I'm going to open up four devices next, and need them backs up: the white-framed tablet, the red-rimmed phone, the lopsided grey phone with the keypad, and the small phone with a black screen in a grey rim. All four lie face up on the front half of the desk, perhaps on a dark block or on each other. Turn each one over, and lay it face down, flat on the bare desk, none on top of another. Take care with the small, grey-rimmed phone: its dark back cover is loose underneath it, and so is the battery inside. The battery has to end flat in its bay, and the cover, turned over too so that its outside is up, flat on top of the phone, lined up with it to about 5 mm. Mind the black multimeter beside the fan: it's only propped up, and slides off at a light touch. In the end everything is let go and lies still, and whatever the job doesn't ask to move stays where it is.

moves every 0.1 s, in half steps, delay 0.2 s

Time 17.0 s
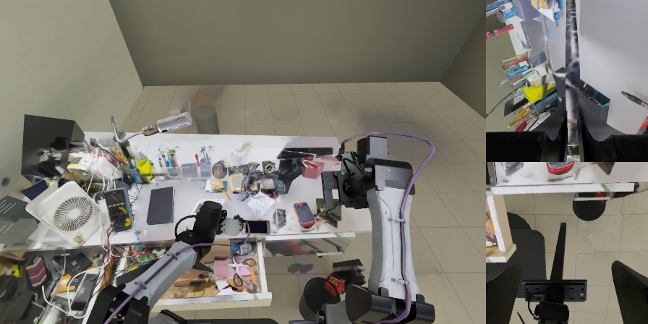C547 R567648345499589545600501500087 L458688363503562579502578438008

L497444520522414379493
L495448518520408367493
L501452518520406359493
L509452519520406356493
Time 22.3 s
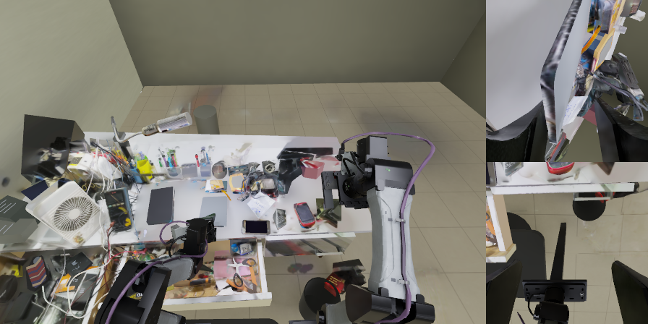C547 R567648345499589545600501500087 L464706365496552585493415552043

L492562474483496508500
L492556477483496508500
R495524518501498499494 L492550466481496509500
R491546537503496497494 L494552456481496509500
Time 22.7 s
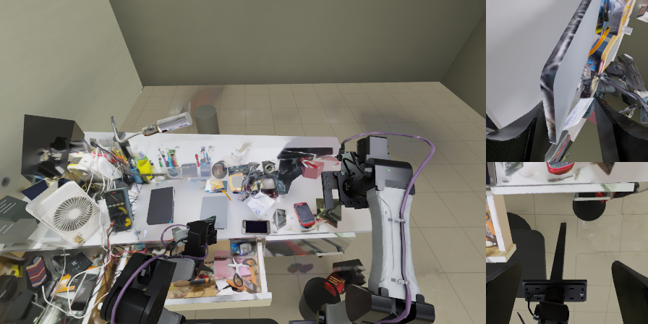C547 R567648345499589545600501500087 L464709364496552585493415552043

R491546537 L493552455480496508500
R489542546510496496500 L493546452481496509500
R492542558516496493500 L491536453484496510500
R490556565517494492500 L494538448483496508500
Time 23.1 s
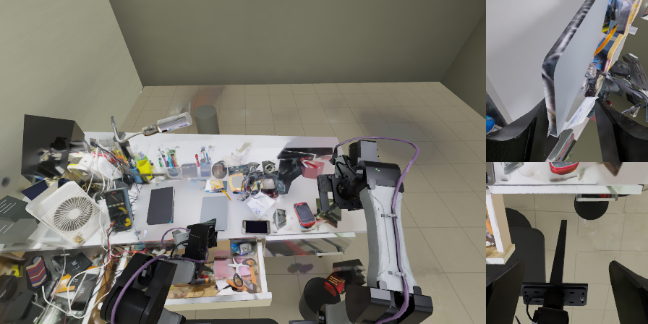C547 R565655348497590543600502503082 L464711362496553585493415553044

R495536552516496493500 L491544453481496509500
R496532556520498492500 L490546449479496509500
R496536562520496492500 L488548445479496509500
R491556566517494492500 L490550438477496511500
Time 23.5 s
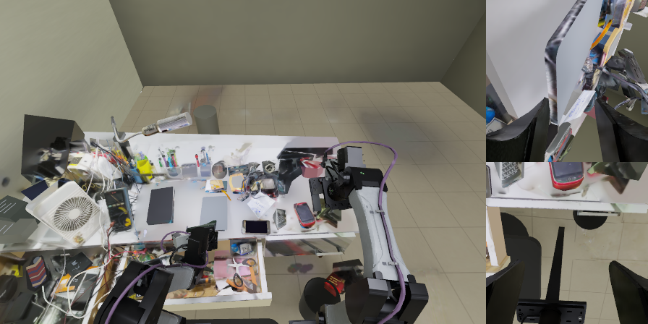C547 R563665355497589545600500507082 L465709359496551586492414551044

R496538554514496492500 L488554445477496511500
R497542561516496490500 L486558442471496514500
R494550566516494490500 L482558437469496516500
R493568571513492490500 L482550432469496516500
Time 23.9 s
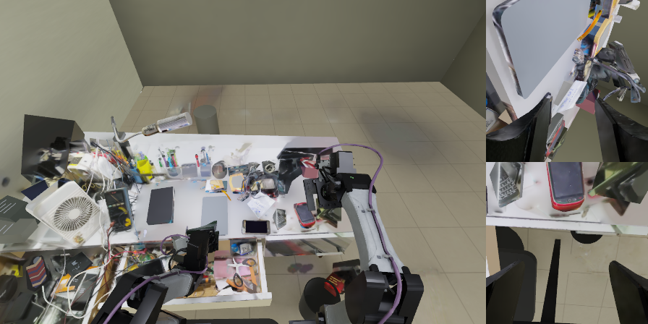C547 R562672361497587550600498510082 L466705356498547588490412547044

R494554558510494490500 L480562436466496519500
R494550561513494490500 L479568437461496520500
R494550564514492489500 L476570437459496520500
R493562571514492489500 L477554439461496520500
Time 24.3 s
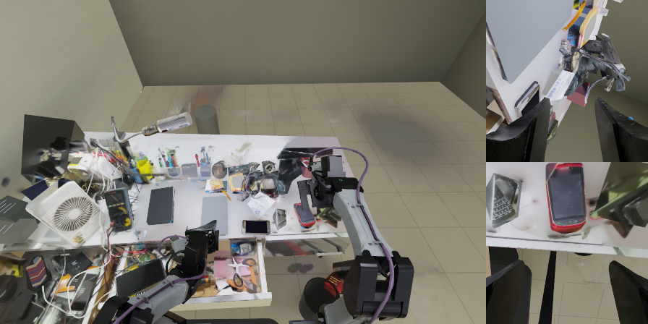C547 R560681368497585552599496512082 L467699353499544590488411543044

R496554556510492490500 L480554447463496519500
R495552555512494489500 L481548454463496519500
R496544554513494490500 L483542459464496520500
R493546554513492490500 L484532460467496521500
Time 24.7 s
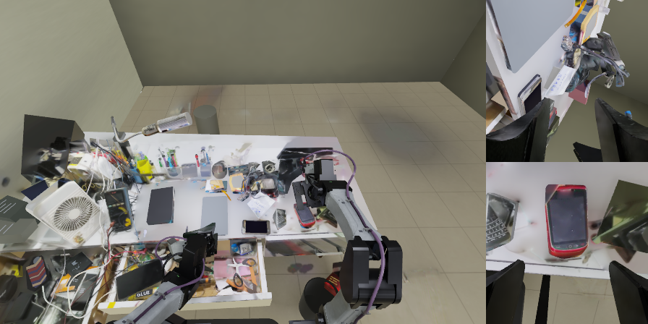C547 R558690376497584555599493516082 L466696350499546589489412545044

R495548547510494490500 L484532463468496519500
R498538538509494492500 L481546463466496519500
R499530531509496492500 L480552464466496519500
R499526525507498493500 L480550464467496521500
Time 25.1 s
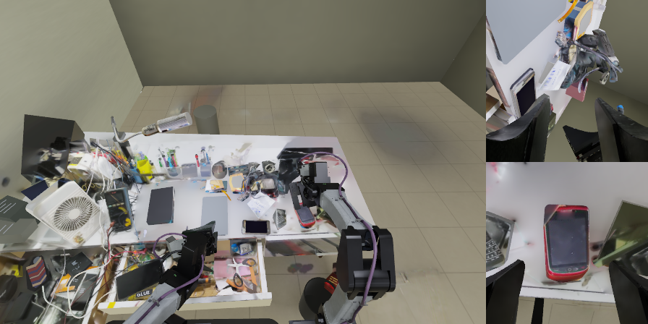C547 R557697381497582558598490518082 L467691349498546589489412546044

R500528520506498494500 L482546467468496519500
R500530517503498494500 L484542469471498519500
R500530514 L484544469471498519500
R501528513 L484544469471498519500
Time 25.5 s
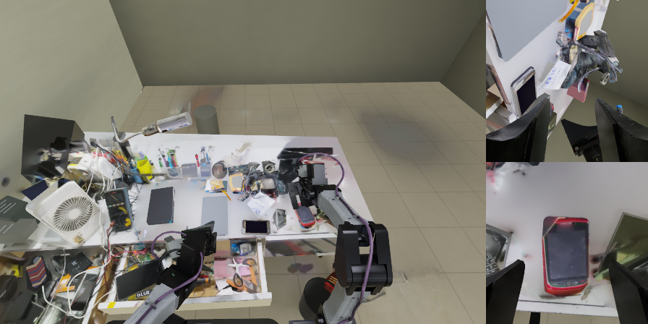C547 R557700384498580560598489519082 L466689348498548587489413548044

R500530511 L484544469473498518500
R500526508 L485548470473498518500
R500520506 L485552470473498518500
R500516506 L485554473473498518500
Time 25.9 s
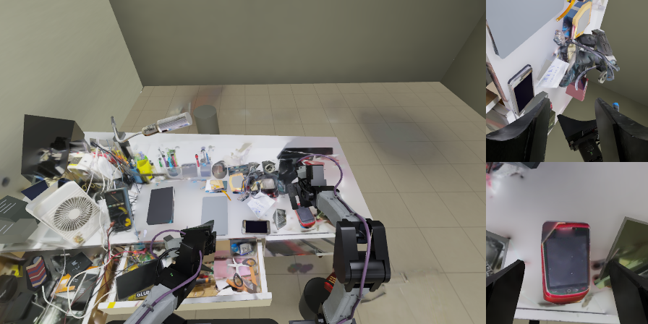C547 R557703386497580560598489519082 L466687347498549587489413548044

R501512504 L485554473473498518500
R501514504 L485552476473496518500
R501514504 L486552474474498516500
R501512501 L485550476474498516500
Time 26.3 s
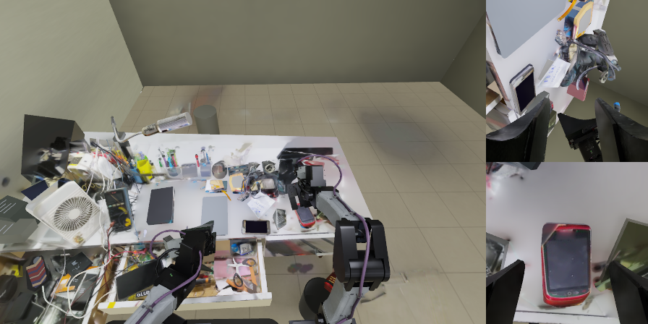C547 R557703386498579561597488519082 L466687347498549587490413549044

R501508501 L485552476476498515500
L488546479479498512500
L492536483484500510500
L493524487489500505500
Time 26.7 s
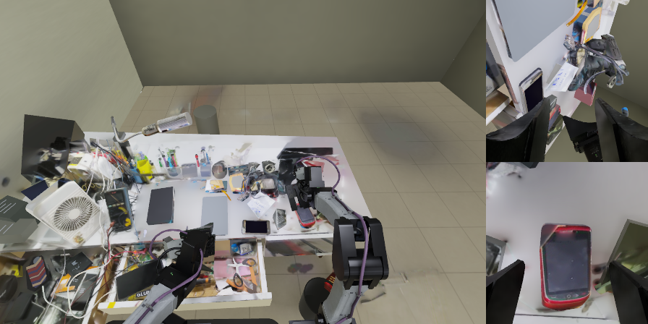C547 R557705386499580560597487520082 L465690345495554584492416553044

L496514493493500504500
L499508496
hold
hold
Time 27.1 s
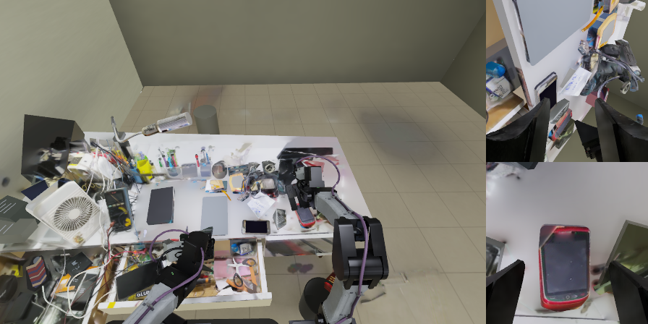C547 R557705386499580561597486520082 L464693343493558581495419558044

hold
L501496501
hold
R501516499497498500500
R503530500493498501500
R504542502490498501500
R506544500489496500500
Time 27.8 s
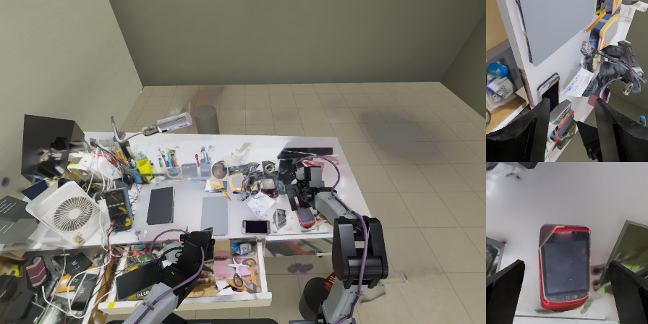C547 R557706386499580560597486520082 L464694343492559580495419559044

R503534503492498500500
R501524507496498501500
R501518510497498503500
R504514513497500503500
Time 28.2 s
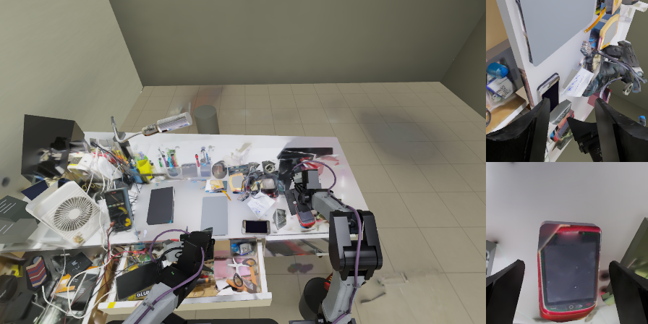C547 R557714385499584554597487522082 L464694343492559580495419559044

R501504513
R500500514
R501502513500500503500
R501506513
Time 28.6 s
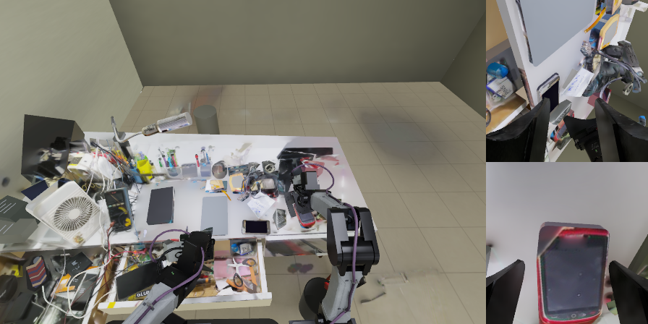C547 R557718385499586551597487523082 L464694343492559580495419559044

R501510513497500503500
R503518509
R503518506
R503518500494500503500
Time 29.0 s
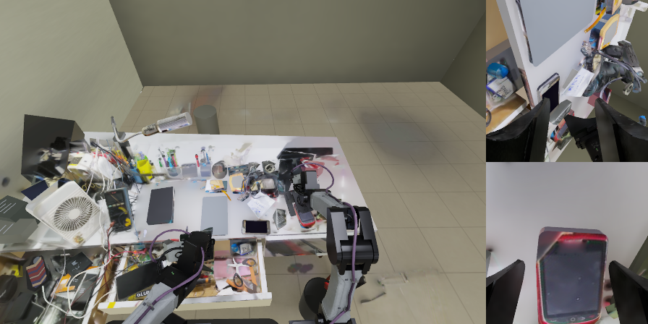C547 R557718386499586552597487523082 L464694343492559580495419559044

R501518499494500503500
R501518499494500503500
R501518499494500503500
R501518499494500503500
R501518499494500503500
R503518497494500503500
R503518497493500501500
R499512493494500506500
R497504489496500507500
R493508487494500511494
R489510486491498517494
R489512486491498522494
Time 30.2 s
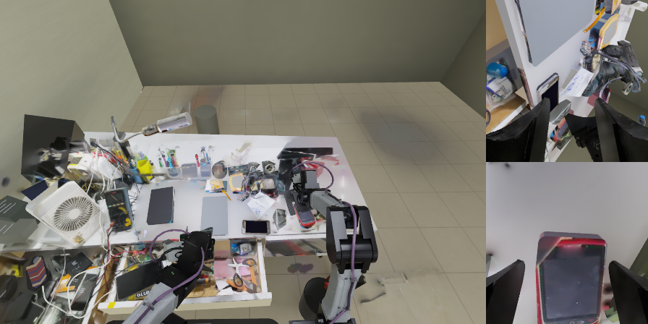C547 R557718387499585552597488523081 L464693343492559581495419558044

R488514484490500527500
R489512486491500522500
R489508486491500517500
R489508486491502514460
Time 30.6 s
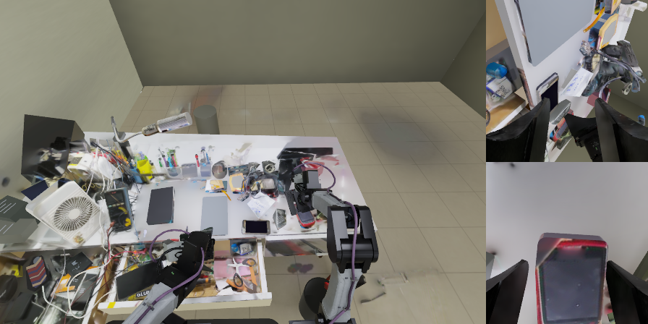C547 R556719387494585552597493524074 L464693343492558581495419558044

R490508487490502513460
R492508486491502511460
R490508487491502511460
R490506487491502511460
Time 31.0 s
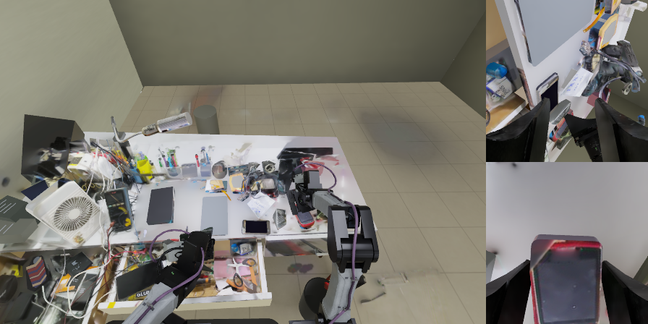C547 R556719387492585551597494524066 L464693343492558581495419558044

R490492490496502510490
R489476494500502508490
R490452496507500504490
R493428496514500503490
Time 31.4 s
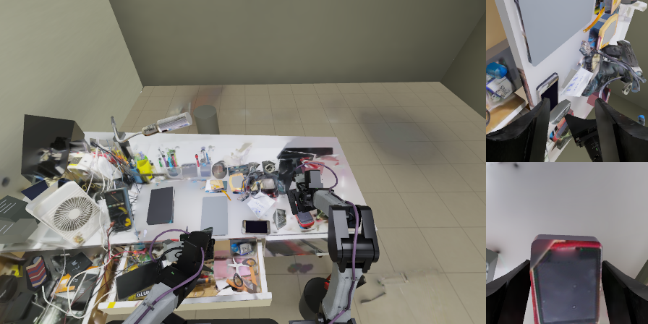C547 R556719387490586551597498524066 L464693343492558581495419558044

R487402490517504506490
R485378487521506508490
R486376491522508506490
R472398477522512512490
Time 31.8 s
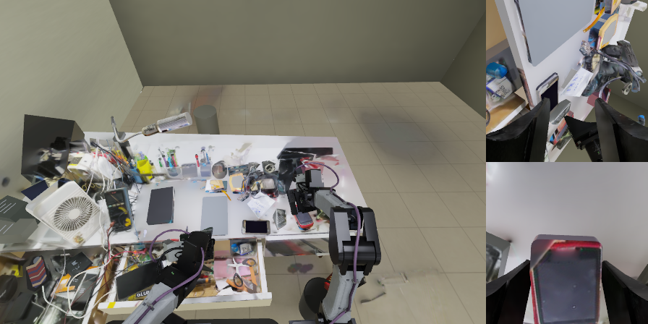C547 R554715384486586549597502523066 L464693343492558581495419558044

R458426459521514516490
R443442446519516520490
R435444449524516525490
R434438463531518526490
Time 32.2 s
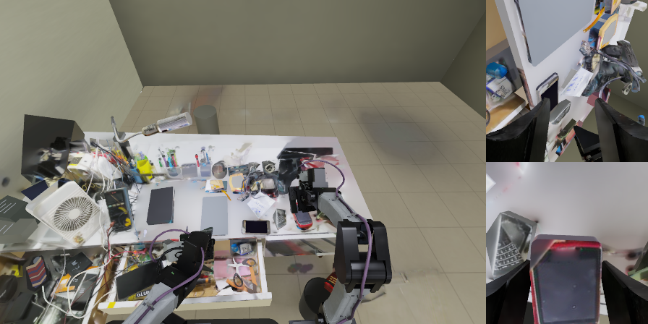C547 R550706377484584552598509516066 L464693343492558581495419558044

R440436475535520528490
R438436476536520529490 L490500507503508497540
R437438477535520530490 L479500512503514494540
R440438480533520532490 L476502515504518493527
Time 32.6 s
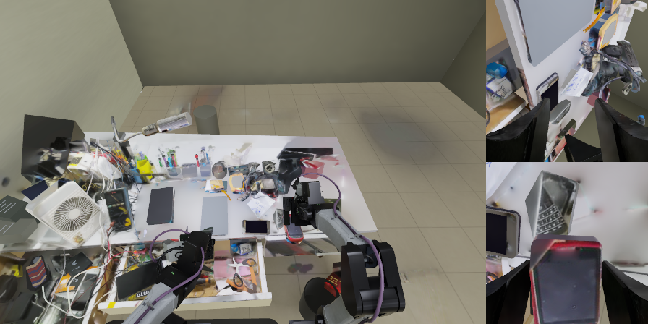C547 R540705364478581554597521508066 L464693343493558581495419558051

R438438482532520533490 L484512510502528493500
R438438479532520536490 L498520504500538492500
R442440480532520533490 L501522501500538492500
R441440482532520536490 L507524502500542489500
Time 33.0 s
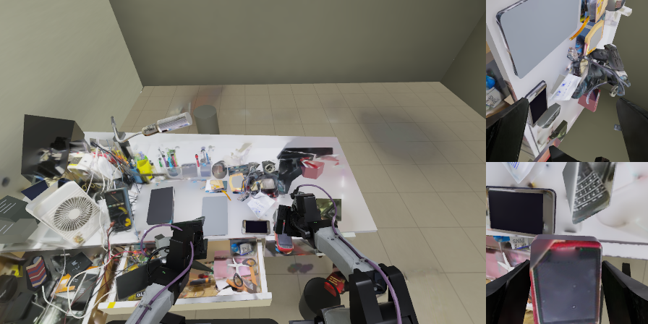C547 R530704355471576558594535501066 L457690347496555584494416554086

R438440485530522537490 L508524500502546487500
R444440490529522536490 L508522500502544487500
R438438499529522539490 L508518500503546486500
R432436507529524542490 L508512500506550486500
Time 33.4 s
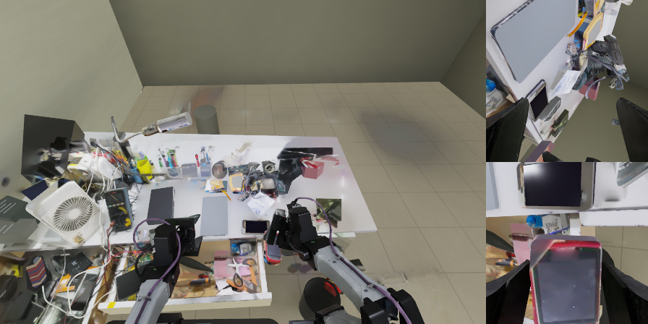C547 R520703344462571560587549496066 L452691350508554584497416554086

R435438513527522540490 L507504502509546486500
R427436528527524543490 L504490507513548485500
R421430545526524547490 L501480513517552483500
R427432551526522544490 L497482511515546483500
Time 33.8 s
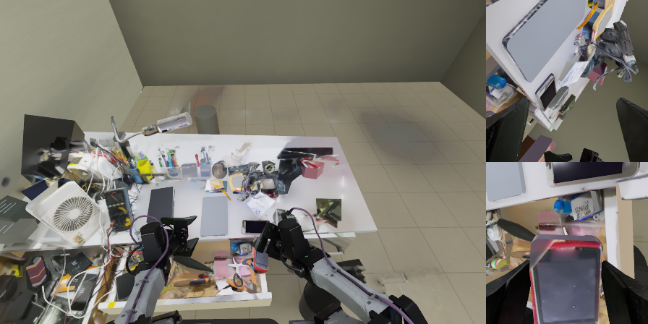C547 R509704338455566560579561491066 L449695351524554581500417555086

R425436561523522547490 L496486507515548483500
R421430570524522551490 L497488503515552481500
R426426571524518549490 L497494500512546480500
R419416577526516553490 L496498493509548478500
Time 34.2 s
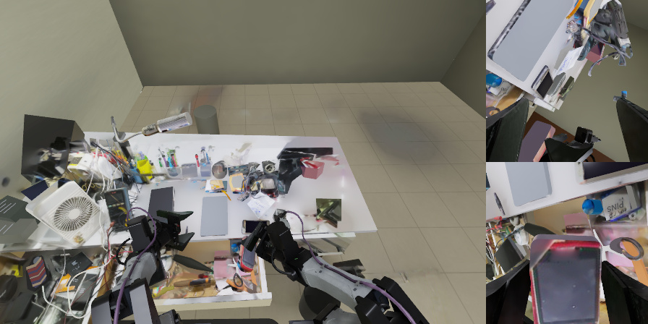C547 R499705340450562561568571484066 L445693356540547579505413549086

R409398584528516559490 L497500489505550473500
R421392576530512552490 L502502484501540475500
R433386566533510546490 L508504476498532477500
R428386566529508550490 L512504469495532474500
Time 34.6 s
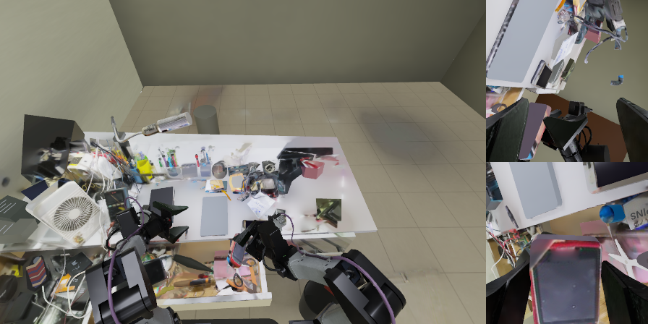C547 R490709345447558561557578475066 L439691361555540573510409541086

R409394573524506557490 L502504479495534472500
R414402563523504553490 L499506482495528472500
R410398562520504556490 L503506475494526470500
R404388562520504561490 L506502472492526469500
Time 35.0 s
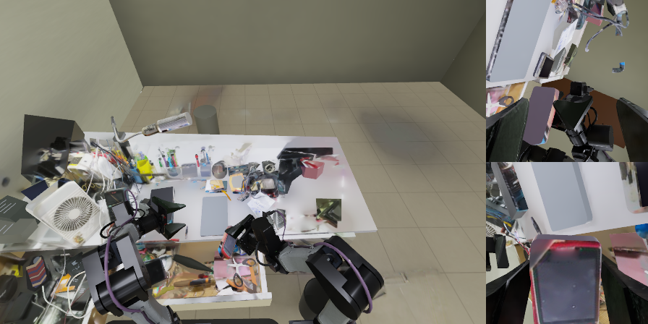C547 R482708351442552563545585472066 L437691362565536567514408536086

R420388555521502554490 L506500475491520470500
R438392543523502547490 L509498472491516470500
R434392544520502550490 L512496469489514469500
R415396556517500556490 L506496478488516467500
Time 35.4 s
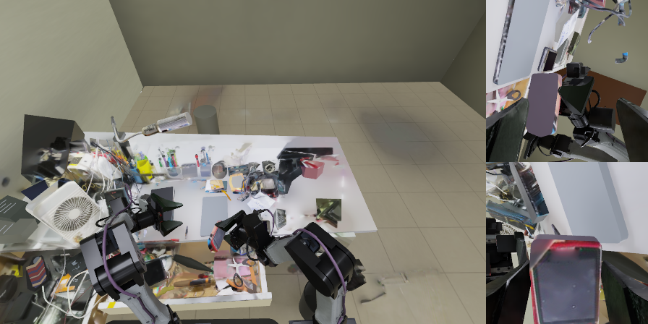C547 R472708356435545561531589467066 L435692364572534560517407533086

R420400552516500551490 L503496480488514467500
R424396545516500551490 L505494479488512467500
R430392539516500548490 L506490475487510466500
R428392541517500547490 L505488479488508467500
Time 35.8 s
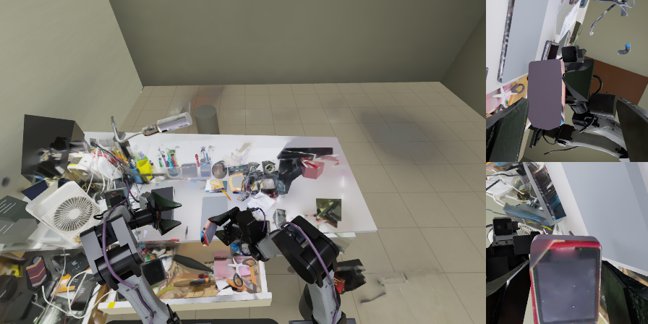C547 R463708362430540560519591462066 L433693364577533554518406530086

R437398535519500543490 L505488479487506466500
R453400526520500536490 L509488478485502467500
R460404525522500532490 L513486479482500467500
R463404525523502530490 L513486482484498469500
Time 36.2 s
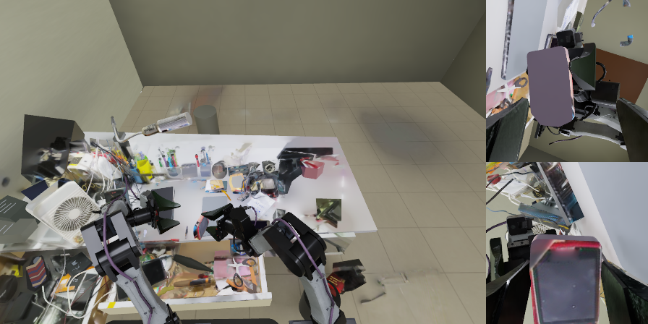C547 R455707366426534558509590458066 L432693364581531550519406528086

R463404525525502529490 L512486486484496469500
R463406522523502527490 L512488489484496469500
R464406520523502527490 L513488490484496469500
R464408520525502526490 L513488490484496469500
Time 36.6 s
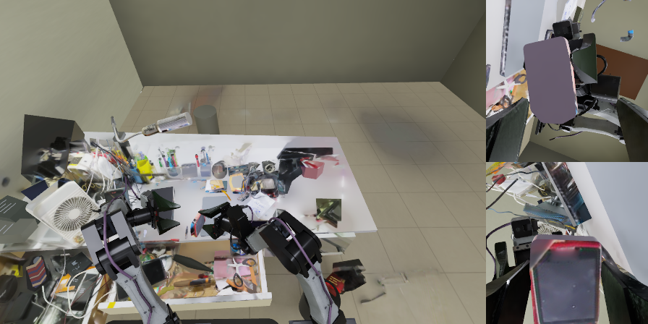C547 R452706368424532557505590456066 L432693363582530548519406527086

R467410521524502525490 L514488492484496469500
R474412516524502525490 L513488490484496469500
R478412515524502522490 L513490490482496470500
R481414512524502522490 L512490489482496470500
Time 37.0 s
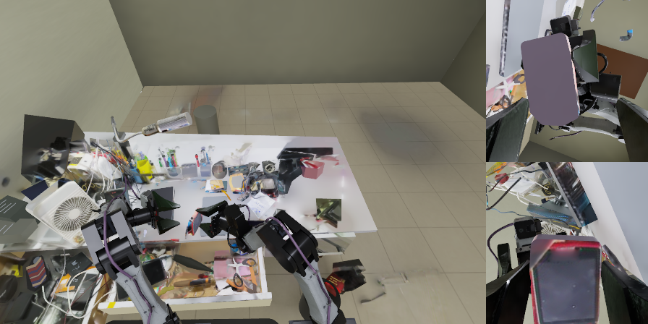C547 R449706369424530557503590456066 L432693364583530548519405527086

R481414512525502520490 L512490489482496470500
R483416511525502520490 L510488490484496471500
R484416512525504520490 L510486493488496479500
R484418512524504519490 L507484493492498486500
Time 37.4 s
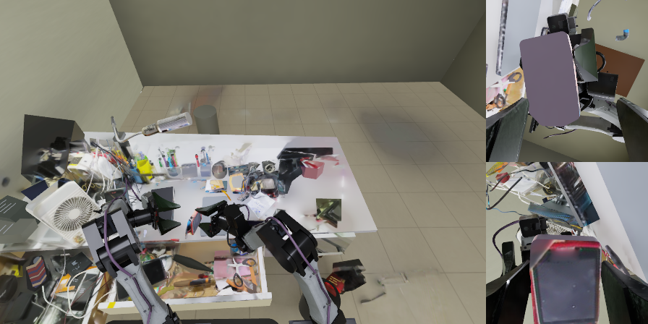C547 R448705369423530557502590456066 L433693363584527547513406530086

R490428513521504519490 L504488496495498491500
R496440510518504516490 L503492497496500496500
R501452510514504512490 L501498499
R503466509510504507490
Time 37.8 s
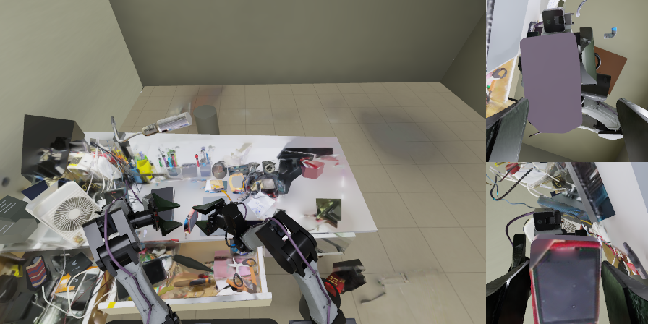C547 R446700369421523557498592461066 L434691363585522548505406534086

R503476506507504504490
R504482504
R503486503
R503490500
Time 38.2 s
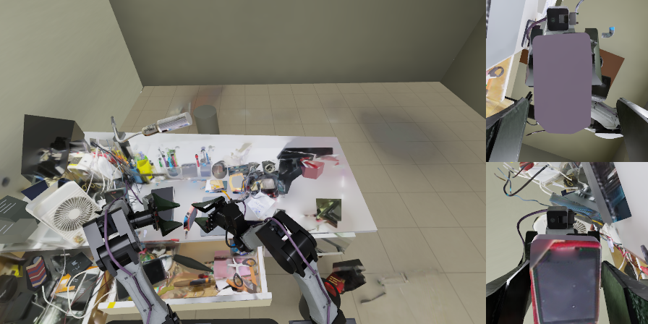C547 R446697371421518559495593465066 L434691362585521547504406534086

R501492499
R501492499
R501494499
hold
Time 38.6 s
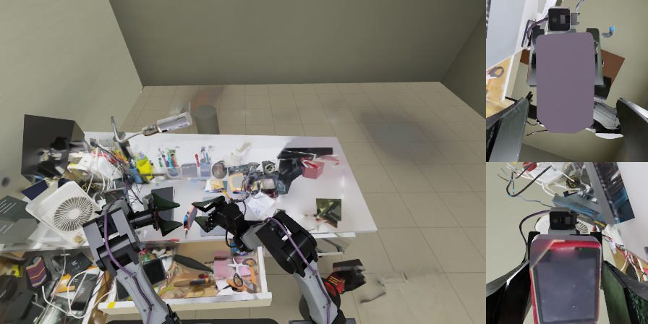C547 R446696371422517560494594465066 L434691362585521547505406534086

hold
R501506499
R501506499
R501506499
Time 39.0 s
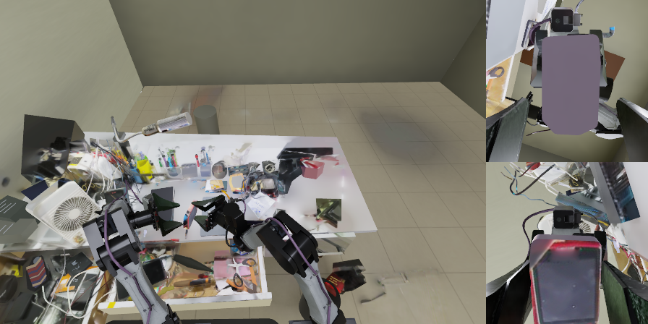C547 R446694371422516560493594466066 L434691363585521547505406534086

R501506499
R501506499
R501506499 L511500492503502503500
R501506499 L526500484506502503500
R501506499 L537500481507504502500
R501506499 L543492481507504502500
R501506499 L537478492511502503500
R501506499 L531474495511500503500
R501506499 L526474498510498502500
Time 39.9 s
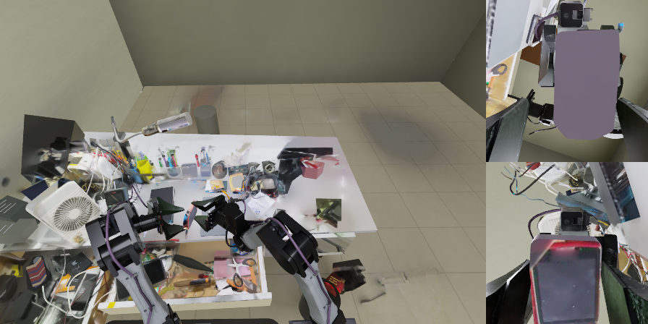C547 R446694371422516560493594466066 L439694360586522545505406535086

R501506499 L523478498508498500500
R500504497 L526478498507500499500
R499504499 L530478496507502499500
L527476496506502497500
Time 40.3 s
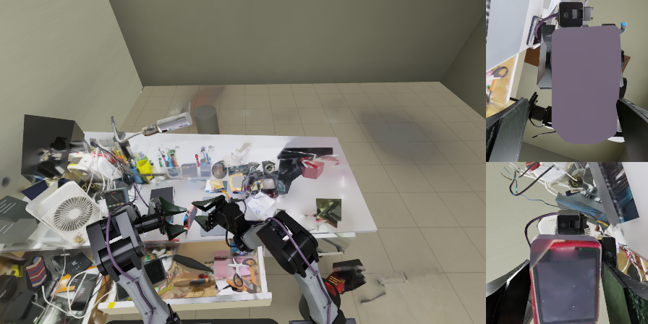C547 R446695371422516560493594466066 L441694359585522547507406533086

R497500497 L524474493506504497500
R496500496 L520474495506504497500
R496500496 L517474495506504497500
R496500496 L517474495506504497460
